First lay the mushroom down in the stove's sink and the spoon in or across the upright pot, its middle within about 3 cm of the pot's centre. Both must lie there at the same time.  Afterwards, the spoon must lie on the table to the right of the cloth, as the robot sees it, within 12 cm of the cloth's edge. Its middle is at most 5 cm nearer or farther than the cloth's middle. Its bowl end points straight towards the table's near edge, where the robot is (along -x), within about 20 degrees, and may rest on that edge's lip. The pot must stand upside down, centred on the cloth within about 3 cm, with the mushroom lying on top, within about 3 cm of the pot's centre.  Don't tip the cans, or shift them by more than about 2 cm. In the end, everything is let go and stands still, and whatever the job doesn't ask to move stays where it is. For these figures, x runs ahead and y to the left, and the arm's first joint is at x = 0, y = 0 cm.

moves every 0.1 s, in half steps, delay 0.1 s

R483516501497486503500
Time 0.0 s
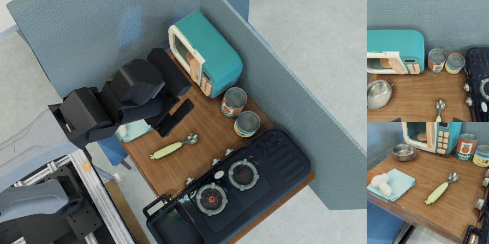C573 R497664306557570544560502420073

R466534502494470505500
R450550505491458509492
R438570504488450512492
R434580504485446516493
R431582503485444516500
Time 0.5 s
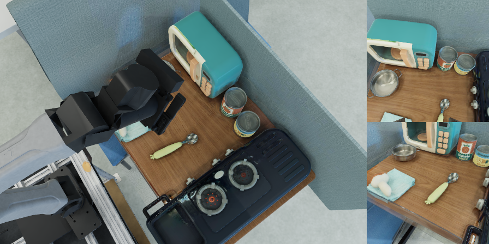C573 R491668307546572552575500434064

R431580503486444513493
R430578501486444513500
R428578502485444511493
R427576503485444511500
R428576500484444509492
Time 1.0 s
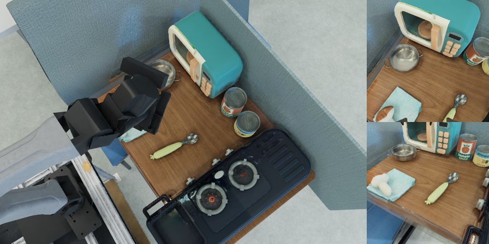C573 R482678308526577558591500459053

R428574498484444509500
R428576498484446507493
R428578498482446508500
R447564494484460509500
R452562491486464508500
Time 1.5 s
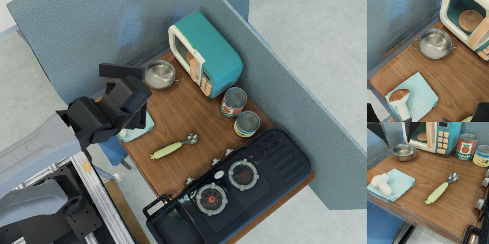C573 R470688310505582557600498493042

R453562489486466508500
R447566489484466509500
R457554489487476510500
R461552487487480510492
R463550486487482510492
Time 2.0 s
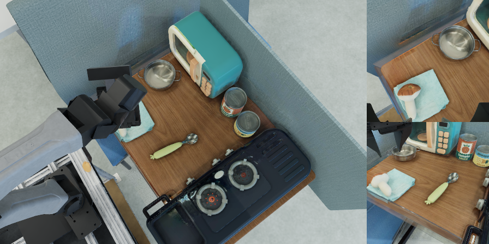C573 R466692310498584554600497508040

R463552486487482510500
R465550485487482510500
R465548485487484510500
R465546485487484510500
R465546485487484510500
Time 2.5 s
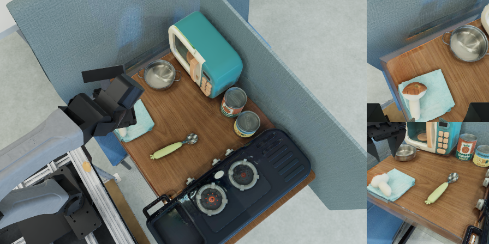C573 R463695311493586551598497518033

R471542485489488509500
R475540483489492509500
R476536482489494509500
R477534484490496511500
R477534484490496511500
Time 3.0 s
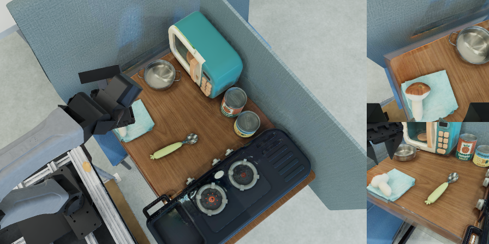C573 R461697311491586550597497522033

R477534484490496511500
R481526487493498508500
R488514492495498504500
R494506496
R497502497
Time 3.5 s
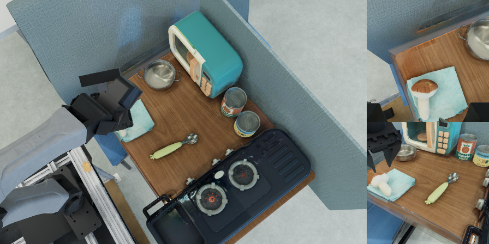C573 R459701309487588546597502524033

R498502496
hold
hold
hold
R498528505500490500500
R496552511500482500500
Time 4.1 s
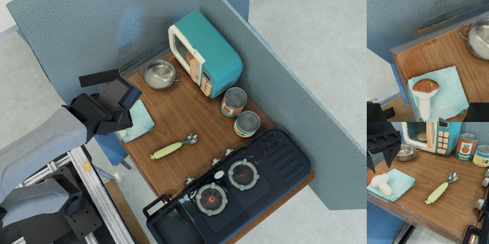C573 R459701309487588546597502524033

R493552510500482500500
R493544510500484500500
R500534513504486498500
R501534513504488498500
R499528507502490499500
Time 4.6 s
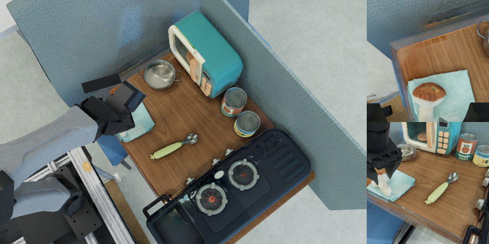C573 R457712310481588543594504534033

R500522509502494499500
R501518511
R502516508
R501516506
R501516506
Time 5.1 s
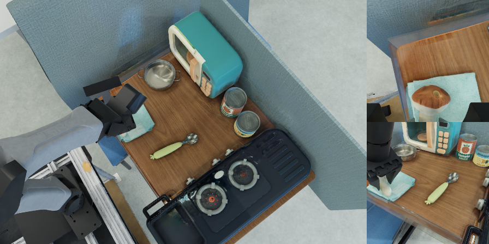C573 R457717311480588543593504537033

R502514508
R502508505
R502504505
R503500507
R503500507
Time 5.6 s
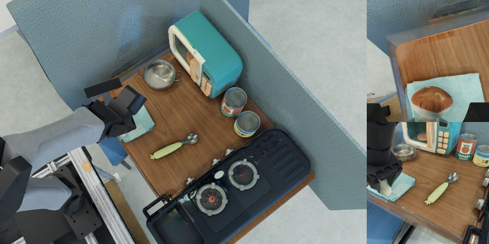C573 R456719311479588543593504537033

R505500506
R505498506
R502498504
R502498504
R503498503
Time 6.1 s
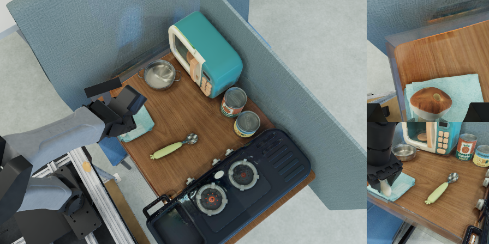C573 R457719311480588543593503537033

hold
hold
R501498502502500499493
R501498502502500499493
R501498502502500499487
R500500500500500500487
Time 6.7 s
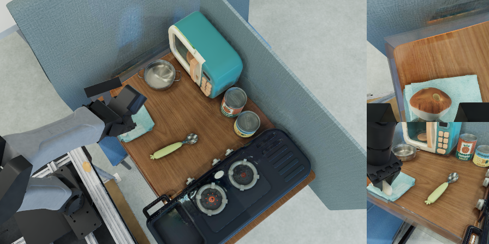C573 R457719311480588543593503537023

R500500500500500500487
R500500500500500500491
R500500500500500500495
R500500500500500500492
R500500500500500500495
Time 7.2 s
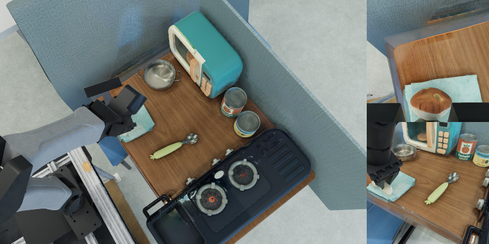C573 R457719311480588544593503537014

R500500500500500500495
hold
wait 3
R506464495500508500490
R513430490500514500490
R528418489503528497490
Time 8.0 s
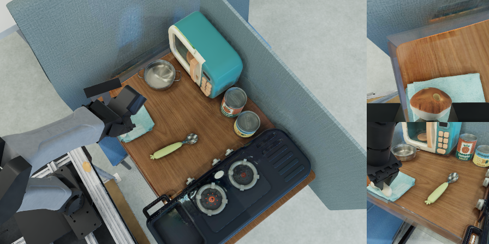C573 R454717308477589540593508536014

R555418499508542490490
R556438488505552491490
R552450479502556495490
R552456474500558496490
R556456472499558494490
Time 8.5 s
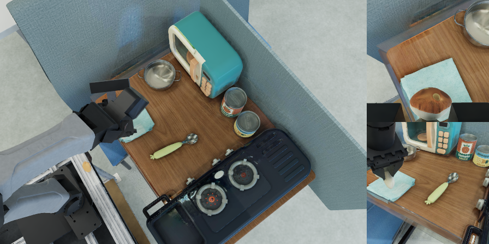C573 R462707306492588547600505509014

R560458468499558494490
R564458466499560494490
R568462460499560494490
R569464458499558494490
R570466455499558494490
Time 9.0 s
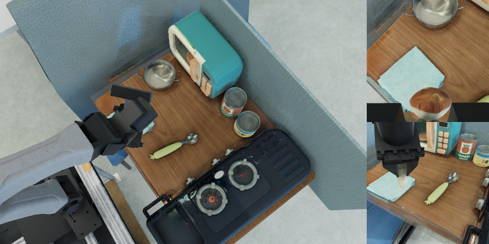C573 R472704298508588546596505472014

R570466455498558492490
R566470457498558492490
R562472458500558491490
R560472457500558491490
R556472455498558492490
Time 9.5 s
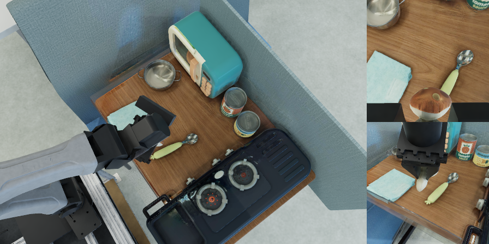C573 R481702290523589539580505441013

R555472453498558492490
R556472450499558489490
R554472445499560489490
R550474442498560492490
R548474436498560492490
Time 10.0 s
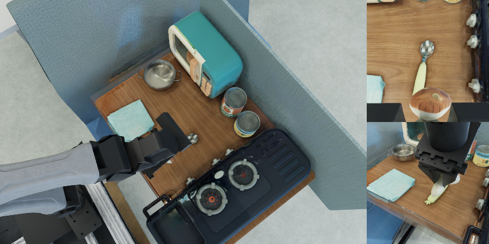C573 R487702281534589529558505419013

R549472434498558490490
R547474430498558490490
R546474428496558491490
R543476425497558493490
R541478422497558493490
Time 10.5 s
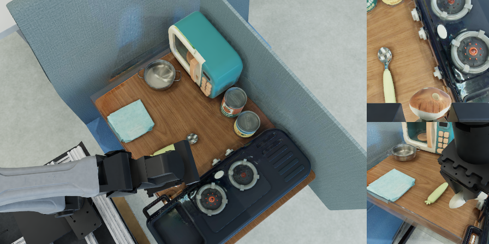C573 R493701267543589513522503403013

R537480422497558493490
R536480424497558493490
R535480427495558494490
R534480425495558494490
R532482426495558494490
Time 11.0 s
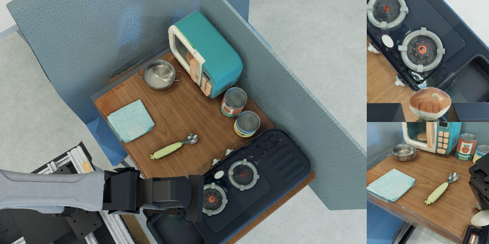C573 R496701255544590498491502400013

R531482424495560494490
R530488431495560494490
R528492437495560494490
R526516442495548494490
R524532447495536494490
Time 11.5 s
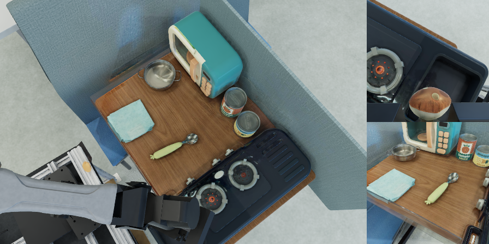C573 R500703243541589481455502411013

R513536457496524495490
R493546470497514503490
R487548482496508506490
R487544486496506506490
R486538489496506506490
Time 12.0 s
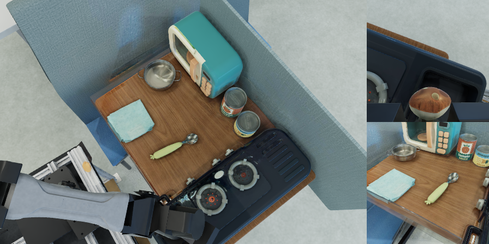C573 R503709239543587477448503414013

R488532488498506505490
R490526487498506505490
R491526489497506503490
R491524489497506503490
R488526488498506505490
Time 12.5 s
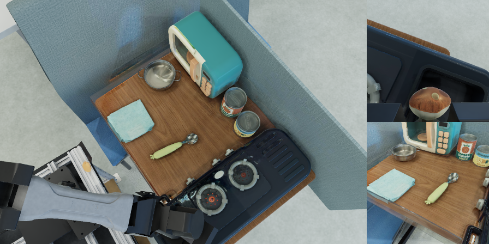C573 R502714239543587477448503415013

R490522487496504506490
R491516489497504503490
R491510489497504503490
R491508489497504503490
R492506488497504503490
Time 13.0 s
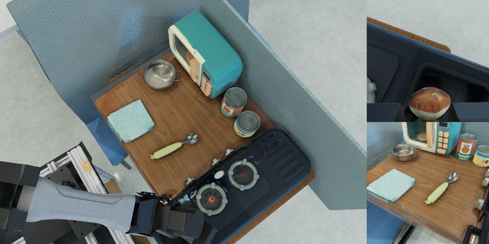C573 R502716239542588477448503415013

R492506488497504503490
R491506489497504503490
R492504493
R496504495
R497502497
hold
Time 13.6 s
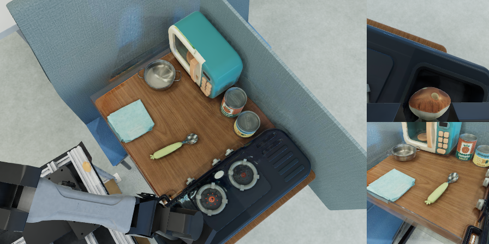C573 R501717237541588475446501416013

hold
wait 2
R500500500500500500522
R500500500500500500522
R500500500500500500519
hold
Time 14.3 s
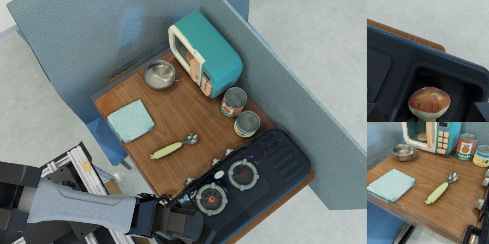C573 R501717237540588475446501416037

hold
hold
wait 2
R497454503
R492410506
R506376532498500492500
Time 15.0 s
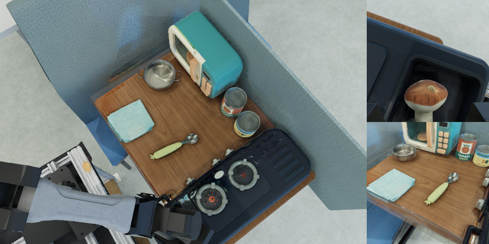C573 R496717238533591476446497416035

R536356554498498477500
R529392577499498478500
R517434585501502484500
R509458586501504488500
R514464560502506486500
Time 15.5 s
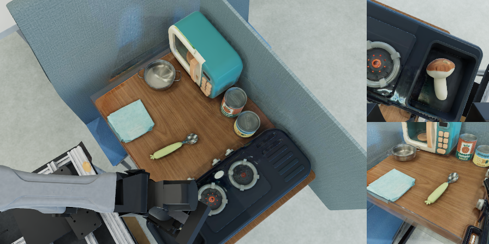C573 R493702250533591476449496414035

R517462561504506485500
R513462571505506487500
R508462589505502487500
R515466566505504487500
R512472565506506489500
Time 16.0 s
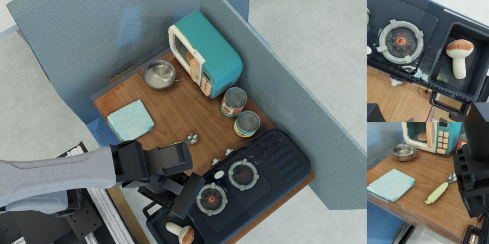C573 R490700265533592477450496413035

R508476575505506491500
R503480593505504491500
R510478570507506490500
R509480568507506490500
R504480577507506490500
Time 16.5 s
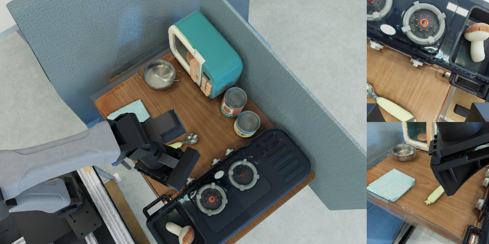C573 R488700277532592476449495414035

R500484597507502492500
R505482574507504492500
R505484574509506491500
R500484581508504494500
R495486599508502494500
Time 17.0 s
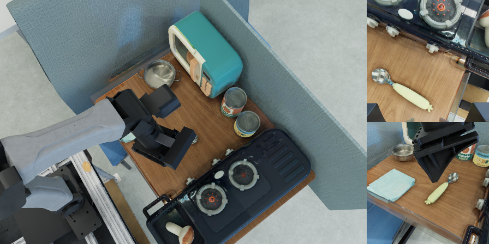C573 R485700289532592476450495414035

R500486577510502493500
R498486578510504493500
R495486586509504496500
R493488604510502498500
R495488581511502495500
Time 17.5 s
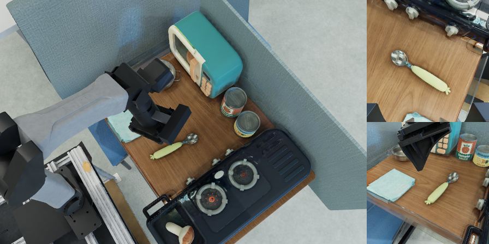C573 R482702304531592477451494413035

R493488580512502497500
R488488589512502497500
R486490608513500499500
R487490583511502499500
R486490581512502501500
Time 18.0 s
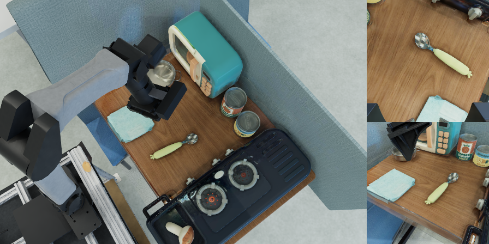C573 R480702317532592478451496413035

R482490590512502501500
R479492604513500500500
R478492587514500502500
R480492573512500503500
R484488567511500504500
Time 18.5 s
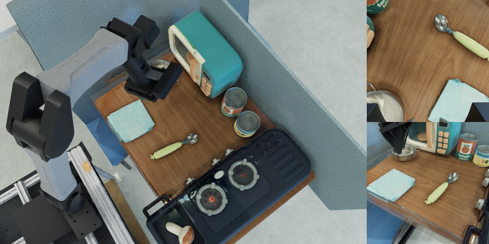C573 R477704329531593480451497413035

R484490567510500502500
R483490563510500502500
R483490554510500502500
R487490548510500502500
R487490543510498502500
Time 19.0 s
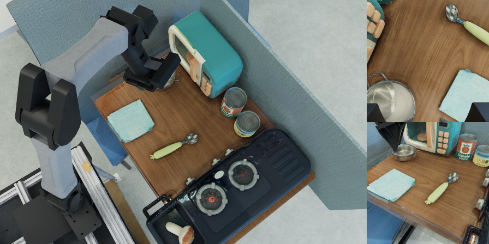C573 R476704337530593480451498413035

R487490543508498503500
R485490544508498503500
R483490545508498503500
R484490538508498503500
R488490532510498502500
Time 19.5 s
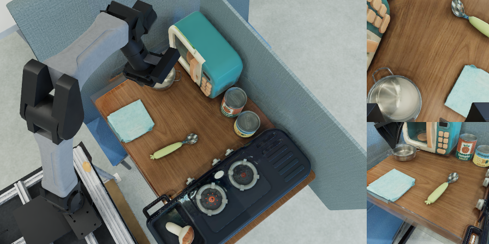C573 R475704340530593480451497413035

R490490527510498502500
R489490525507498501500
R488490523507498501500
R489490525507498501500
R490490522507498501500
R493492514
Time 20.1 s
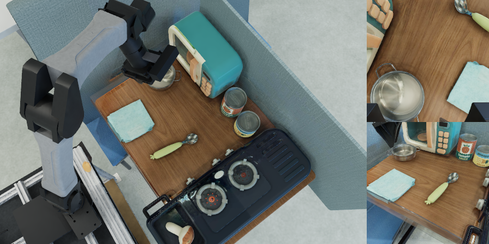C573 R474704342529594482451499413035

R496498506
hold
hold
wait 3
R516524493
R530542489
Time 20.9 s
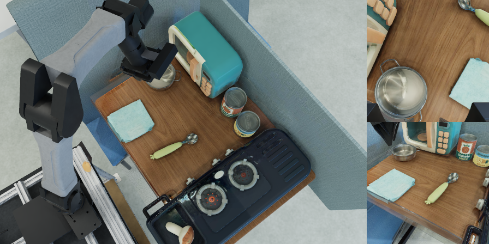C573 R473703344529594484452501413035

R527548481
R523558463489500505500
R519558465489500505500
R514554469491500504500
R510546469491498504500
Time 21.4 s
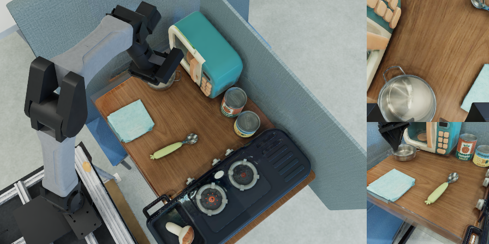C573 R478710345530594487451504413035

R506540471493498503500
R505536473493498503500
R505536472493500503500
R505536473493500503500
R505538472491500504500
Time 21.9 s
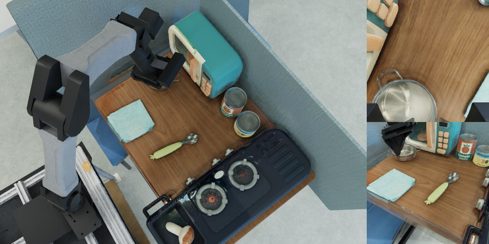C573 R479714345530594487452503413035

R505536472491500504500
R503530472493500503500
R504524474493500503500
R504518474493500503500
R504518474493500503500
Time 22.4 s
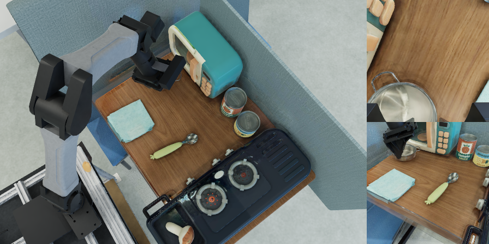C573 R479717344530594486452502413035

R504516476495500502500
R504516476495500502500
R502514479
R501506488
R500502496
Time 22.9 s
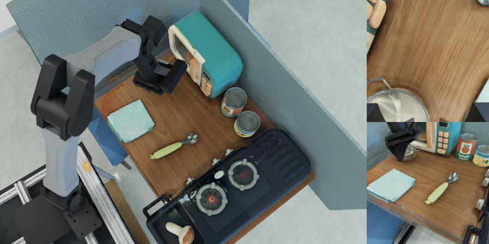C573 R479719341529594484451499413035

hold
hold
hold
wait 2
R501496502500500500493
R501496502500500500493
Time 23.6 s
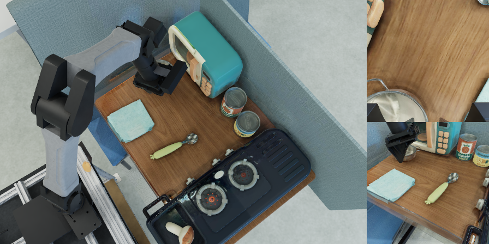C573 R479719341528594483452499412033

R501496502500500500487
R501496502500500500487
R501496502500500500487
R501496502500500500494
R501496502502500499493
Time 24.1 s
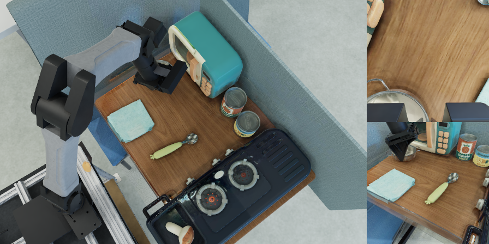C573 R479719341528594483452499412008

R502496504502500499495
R501496502500500500495
R501498502500500500495
R502496505
R502498505
R502498504
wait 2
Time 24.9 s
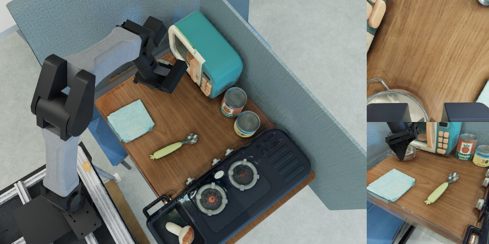C573 R480719341529594484452500412007

R503500492500490500493
R505500482500478500493
R507500468500464500493
R503500454496456502493
R500498447493454503493
R496498449493456503494
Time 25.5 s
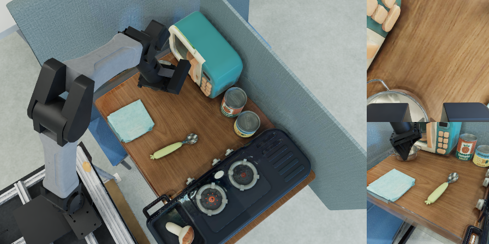C573 R483719340532594491465503406007

R494500452493460503494
R491502456493466503494
R490504458493470503494
R489506461493474503494
R491506460493476503494
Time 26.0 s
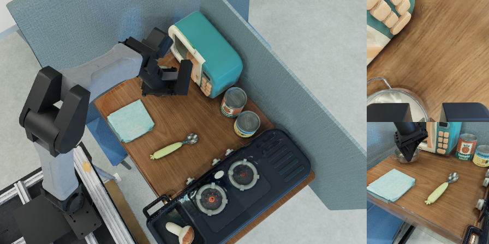C573 R484718335534594497485503401006

R491506462494476505495
R489508466494480505495
R487508471495486502514
R485508476495492502495
R486508478495494502495
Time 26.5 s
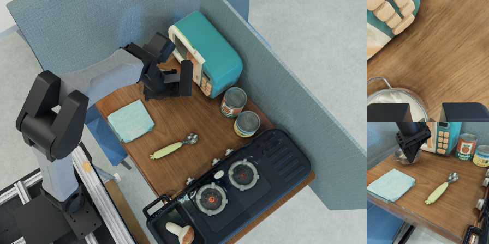C573 R485718332533594500495502400007

R489502485496496502495
R489502485496496502495
R490502487
R491504491
R495504494
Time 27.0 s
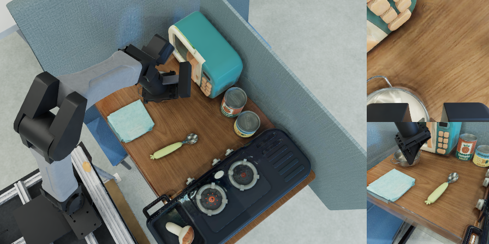C573 R484718330533595499496501400007

R496504495
R496504495
R497504497
R497504497
R497504497
R497504499
R497504499
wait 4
R499502498500502500529
R499502498500502500529
R501500502500502500523
